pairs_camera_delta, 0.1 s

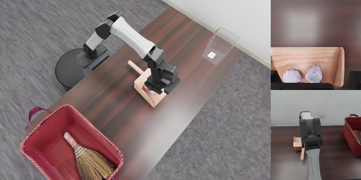R 91 -22 1022, 15 57 81, -68 66 -33, 46. Camera 959, 1 -45 -89

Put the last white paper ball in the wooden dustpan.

position x=+1 y=-32 z=-61 rotation rx=-4.1 ry=+4.7 rz=-1.8 grip=-1
